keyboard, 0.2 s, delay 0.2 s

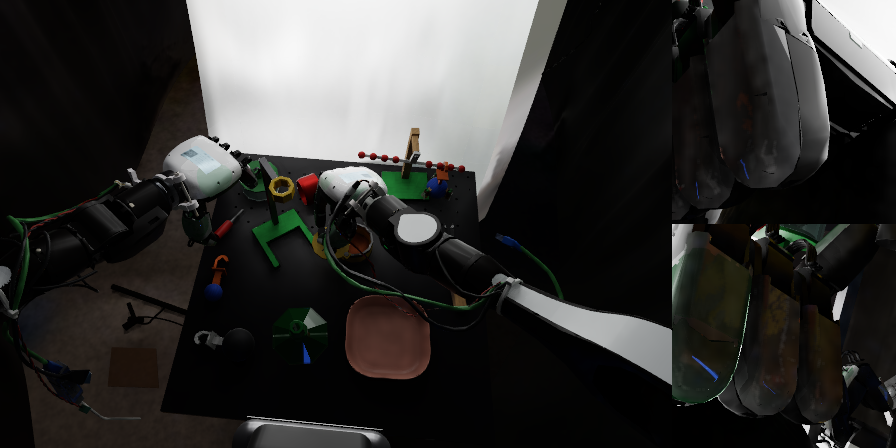R -17 680 385, -76 64 -13, 16 -2 -99, 14, tips 39 91 68, 39 52 72, 24 75 5, 40 72 -8, 55 71 -20. L -172 646 409, 36 93 -2, 54 -19 82, 95, tips 11 -132 82, 13 -12 86, 14 -73 18, 31 -74 7, 48 -74 -3. Camera 740, 1 86 51, 100 -1 0

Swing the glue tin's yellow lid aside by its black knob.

R> a2 f1 s7 q8 x14
